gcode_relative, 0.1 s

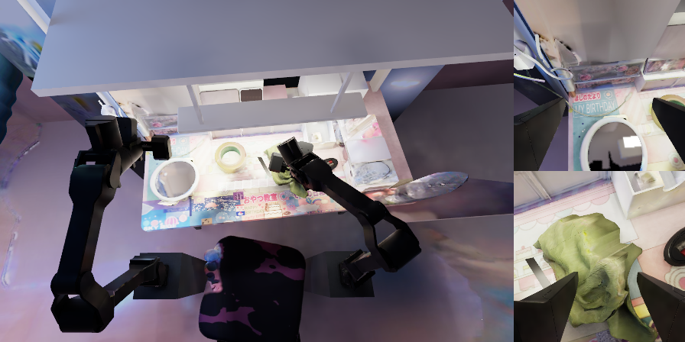R 354 -147 78, 53 -5 -85, -22 -97 -8, 58. L 354 303 270, 76 -2 -65, -4 -100 -1, 86. Camera -12 -2 902, 38 -1 -92, -1 -100 1

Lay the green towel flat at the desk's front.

T1 G91 G1 X0.9 Y0.8 Z-2.3 A-1.0 B0.2 C1.4 S55.7
